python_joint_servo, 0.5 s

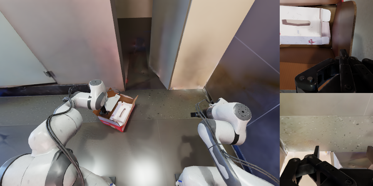R joints -4 -63 -8 -162 -3 127 -9, 346 -367 392, 47 2 -88, 0 100 2, 88. L joints -26 -14 21 -135 7 122 -77, 462 287 270, -1 3 -100, -92 39 2, 0. Camera -46 31 1106, 65 -1 -76, -4 -100 -1
right.servo_j([-0.074, -1.094, -0.135, -2.820, -0.050, 2.214, -0.157])
right.gripper.move(0.088)
left.servo_j([-0.449, -0.237, 0.370, -2.360, 0.128, 2.136, -1.346])
left.gripper.move(0.000)

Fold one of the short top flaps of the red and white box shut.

left.servo_j([-0.437, -0.228, 0.395, -2.551, 0.123, 2.366, -1.332])
